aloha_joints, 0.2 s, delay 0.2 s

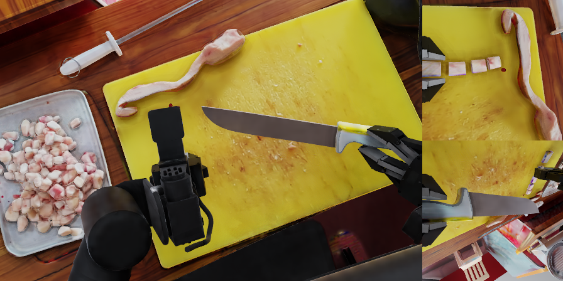R joints 72 -74 -6 -128 13 -1 -28, 236 -251 108, 78 46 -43, 60 -33 73, 30. L joints 6 20 -29 -123 76 59 74, 295 71 34, 42 -4 -91, -8 -100 0, 25. Camera 163 45 836, 19 -5 -98, -25 -97 0
[0.097, 0.348, -0.501, -2.138, 1.318, 1.035, 1.295, 0.24, 1.264, -1.296, -0.099, -2.227, 0.232, -0.009, -0.486, 0.28]

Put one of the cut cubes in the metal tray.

[0.095, 0.348, -0.501, -2.137, 1.318, 1.035, 1.295, 0.16, 1.355, -1.216, -0.275, -2.320, -0.144, 0.016, -0.215, 0.00]
